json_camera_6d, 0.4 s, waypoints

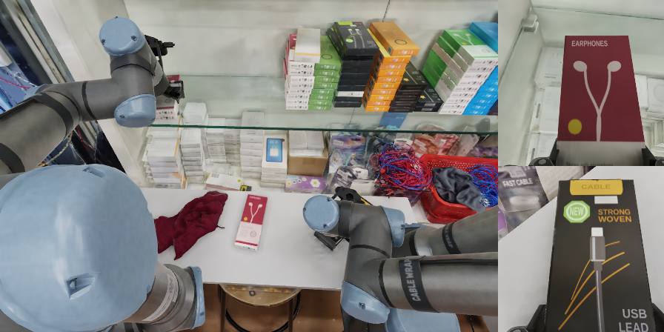R 275 189 826, 41 30 86, 66 56 -50, 88. L -250 -196 803, -3 15 99, 100 -8 5, 65. Camera 773, -2 -66 -75
{"right": {"position": [0.275, 0.189, 0.826], "rotation": [0.634, -0.772, -0.033, 0.657, 0.561, -0.503], "gripper": 0.088}, "left": {"position": [-0.250, -0.196, 0.803], "rotation": [-0.087, -0.986, 0.143, 0.996, -0.081, 0.047], "gripper": 0.065}}

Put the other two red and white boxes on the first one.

{"right": {"position": [0.275, 0.189, 0.826], "rotation": [0.634, -0.772, -0.033, 0.657, 0.561, -0.503], "gripper": 0.088}, "left": {"position": [-0.157, -0.116, 0.713], "rotation": [-0.023, -0.989, 0.145, 1.000, -0.023, -0.004], "gripper": 0.026}}
